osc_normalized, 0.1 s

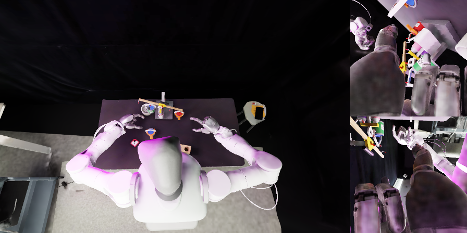R 384 -169 242, 27 81 -52, -67 -22 -71, 77, tips -52 -56 196, -50 -149 200, -24 -81 96, -2 -80 90, 17 -88 80. L 440 214 121, -11 -80 -59, 99 -8 -8, 68, tips -50 60 189, -52 146 194, -24 86 93, -4 87 86, 15 92 76. Camera 41 -14 1267, 36 -2 -93, -3 -100 2

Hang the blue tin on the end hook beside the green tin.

[0.000, 0.000, 0.000, 0.000, 0.000, 0.000, -0.69, 0.000, 0.000, 0.000, 0.000, 0.000, 0.000, 0.000, 0.000, 0.000, 0.000, 0.000, 0.000, 0.000, 0.000, 0.000, -0.043, -0.025, -0.079, 0.095, -0.066, -0.112, -0.41, 0.000, 0.000, 0.000, 0.000, 0.000, 0.000, 0.000, 0.000, 0.000, 0.000, 0.000, 0.000, 0.000, 0.000, 0.000]
